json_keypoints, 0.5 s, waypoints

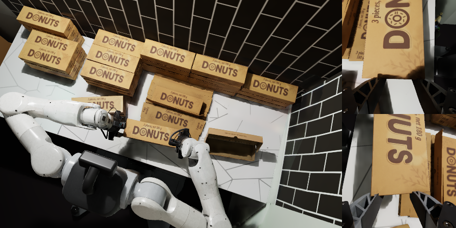R 274 -226 146, 15 34 -93, 97 11 20, 45. L 237 64 140, 5 -35 -94, -99 -12 -1, 46. Camera 120 -238 1412, 21 7 -97, 33 -94 0
{"right": {"points": [255.4, -267.3, 257.5, 242.0, -230.0, 139.6, 305.1, -222.8, 152.6]}, "left": {"points": [231.0, 105.5, 252.5, 204.8, 59.5, 140.0, 269.8, 67.6, 140.6]}}

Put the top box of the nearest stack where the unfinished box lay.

{"right": {"points": [231.8, -321.2, 183.8, 216.9, -277.7, 68.3, 280.5, -273.8, 79.7]}, "left": {"points": [228.8, 38.4, 184.5, 198.7, -7.3, 72.9, 263.6, -3.5, 72.8]}}
